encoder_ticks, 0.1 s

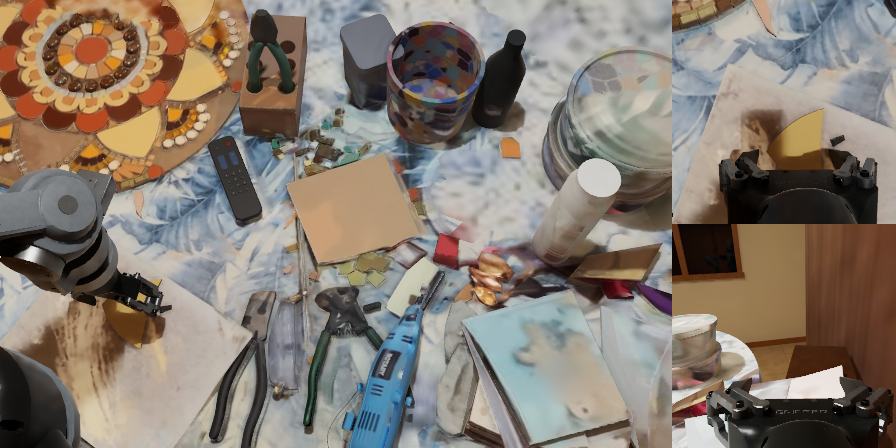R joints -82 79 30 114 9 -24 -7, 540 -212 157, 95 16 -26, 16 -99 -2, 102. L joints 155 -32 -74 -126 -126 32 -50, 116 434 9, 0 0 -100, 57 -82 0, 84. Camera 113 17 993, 28 29 -92, 72 -69 0
1118,2949,2391,3346,2151,1774,1969,102,3816,1684,1203,619,615,2416,1479,84

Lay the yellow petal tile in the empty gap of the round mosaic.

1118,2949,2391,3346,2151,1774,1969,102,3812,1689,1211,623,619,2410,1482,82
